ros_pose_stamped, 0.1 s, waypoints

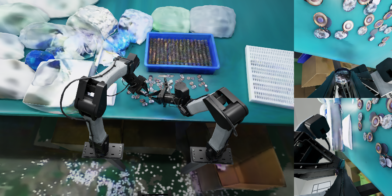R 283 44 102, 25 94 -24, -7 -23 -97, 0. L 293 71 108, -15 -55 -82, 73 -62 28, 23. Camera -176 34 906, 48 3 -88, 5 -100 -1
right_pose: {position: {x: 0.2827, y: 0.0435, z: 0.1020}, orientation: {x: -0.781, y: 0.107, z: -0.078, w: 0.610}}
right_gripper: {position: 0.0000}
left_pose: {position: {x: 0.2927, y: 0.0715, z: 0.1085}, orientation: {x: 0.882, y: 0.366, z: -0.182, w: 0.234}}
left_gripper: {position: 0.0229}

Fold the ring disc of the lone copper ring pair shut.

right_pose: {position: {x: 0.2824, y: 0.0473, z: 0.1065}, orientation: {x: -0.779, y: 0.109, z: -0.078, w: 0.613}}
right_gripper: {position: 0.0002}
left_pose: {position: {x: 0.2912, y: 0.0704, z: 0.1082}, orientation: {x: 0.883, y: 0.361, z: -0.186, w: 0.234}}
left_gripper: {position: 0.0116}
